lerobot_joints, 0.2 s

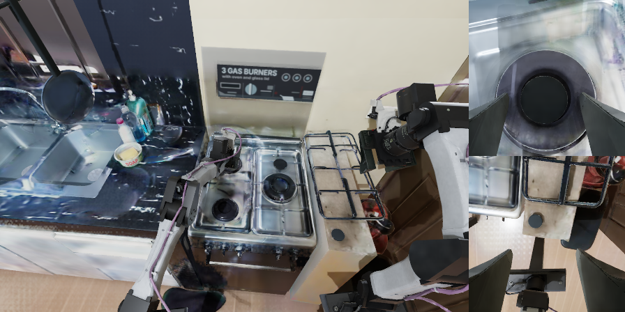R joints -11 85 106 -85 -4 -9, 277 -354 301, 45 0 -89, -1 -100 0, 69. L joints -23 164 133 -2 -1 1, 650 44 -31, 79 -30 -53, -37 -93 -3, 75. Camera -114 51 821, 67 -3 -74, -8 -100 -3
{"right_j1.pos": -10.8, "right_j2.pos": 85.2, "right_j3.pos": 106.5, "right_j4.pos": -85.0, "right_j5.pos": -4.4, "right_j6.pos": -8.8, "right_grip.pos": 80, "left_j1.pos": -22.8, "left_j2.pos": 163.8, "left_j3.pos": 133.4, "left_j4.pos": -1.9, "left_j5.pos": -1.5, "left_j6.pos": 1.0, "left_grip.pos": 87}

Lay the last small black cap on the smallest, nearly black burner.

{"right_j1.pos": -10.3, "right_j2.pos": 71.8, "right_j3.pos": 81.6, "right_j4.pos": -69.6, "right_j5.pos": -4.7, "right_j6.pos": -7.5, "right_grip.pos": 79, "left_j1.pos": -22.9, "left_j2.pos": 158.7, "left_j3.pos": 132.5, "left_j4.pos": -6.8, "left_j5.pos": -1.5, "left_j6.pos": 1.0, "left_grip.pos": 87}
